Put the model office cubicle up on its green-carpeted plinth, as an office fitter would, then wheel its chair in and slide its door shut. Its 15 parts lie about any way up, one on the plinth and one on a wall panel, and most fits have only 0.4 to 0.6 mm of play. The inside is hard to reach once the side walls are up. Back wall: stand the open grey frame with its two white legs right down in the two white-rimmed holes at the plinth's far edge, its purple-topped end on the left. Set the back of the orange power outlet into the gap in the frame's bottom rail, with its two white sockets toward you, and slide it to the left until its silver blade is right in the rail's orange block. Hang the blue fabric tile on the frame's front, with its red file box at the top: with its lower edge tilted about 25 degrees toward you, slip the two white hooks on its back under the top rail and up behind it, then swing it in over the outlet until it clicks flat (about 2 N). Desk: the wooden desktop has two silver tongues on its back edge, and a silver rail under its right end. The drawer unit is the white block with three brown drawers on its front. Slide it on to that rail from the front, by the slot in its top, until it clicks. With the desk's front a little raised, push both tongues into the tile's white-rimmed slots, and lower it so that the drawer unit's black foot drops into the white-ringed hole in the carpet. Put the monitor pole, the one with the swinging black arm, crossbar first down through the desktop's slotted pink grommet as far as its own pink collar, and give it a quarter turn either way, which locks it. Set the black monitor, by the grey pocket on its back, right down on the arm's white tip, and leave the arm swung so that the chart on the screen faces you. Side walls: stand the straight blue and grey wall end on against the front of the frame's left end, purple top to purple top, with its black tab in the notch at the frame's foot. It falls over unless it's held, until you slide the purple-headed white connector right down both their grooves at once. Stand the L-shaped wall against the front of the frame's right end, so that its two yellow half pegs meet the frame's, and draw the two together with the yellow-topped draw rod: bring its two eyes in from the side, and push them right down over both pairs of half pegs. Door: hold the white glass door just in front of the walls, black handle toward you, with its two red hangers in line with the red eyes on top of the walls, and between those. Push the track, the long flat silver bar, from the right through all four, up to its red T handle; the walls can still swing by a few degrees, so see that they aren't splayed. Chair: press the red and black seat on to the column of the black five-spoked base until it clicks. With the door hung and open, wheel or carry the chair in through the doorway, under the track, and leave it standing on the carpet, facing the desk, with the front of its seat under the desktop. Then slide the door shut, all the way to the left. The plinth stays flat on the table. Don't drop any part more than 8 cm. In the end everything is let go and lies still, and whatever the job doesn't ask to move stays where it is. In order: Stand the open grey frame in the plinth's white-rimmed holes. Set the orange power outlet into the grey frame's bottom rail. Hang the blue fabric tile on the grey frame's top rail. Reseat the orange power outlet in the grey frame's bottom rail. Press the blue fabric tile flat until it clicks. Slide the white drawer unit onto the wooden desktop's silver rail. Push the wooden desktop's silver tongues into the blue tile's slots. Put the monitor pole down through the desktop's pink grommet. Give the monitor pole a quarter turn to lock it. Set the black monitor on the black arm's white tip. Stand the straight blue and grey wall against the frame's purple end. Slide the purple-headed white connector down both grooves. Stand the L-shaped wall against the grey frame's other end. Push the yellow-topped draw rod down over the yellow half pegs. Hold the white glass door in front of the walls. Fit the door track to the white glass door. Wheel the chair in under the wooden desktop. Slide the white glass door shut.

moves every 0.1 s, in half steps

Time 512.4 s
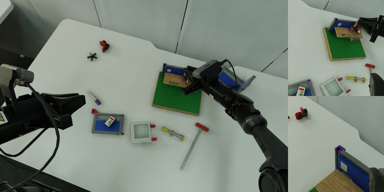C566 R540648342450537578584499554009 L465593289562557554579454458014

R496490501
R496490501
R498494501
R500496500
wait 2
R503500501501502502491
